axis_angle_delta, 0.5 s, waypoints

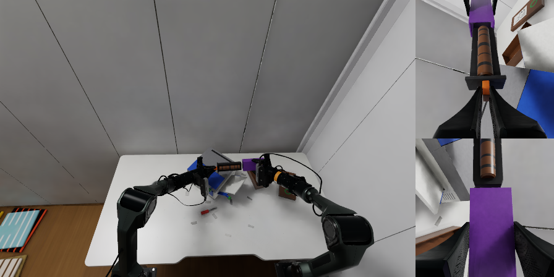R 426 -196 218, 72 52 -46, 50 8 86, 50. L 425 0 199, 48 -86 -19, -48 -7 -87, 8. Camera -84 59 985, 67 -3 -74, -3 -100 2

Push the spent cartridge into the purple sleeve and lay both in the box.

right rotation: 0.84 0.19 -0.50 0.1; gripper: 3.9
left position: 0.3 -1.4 0.2; rotation: -0.06 -0.91 -0.41 1.0; gripper: 0.0
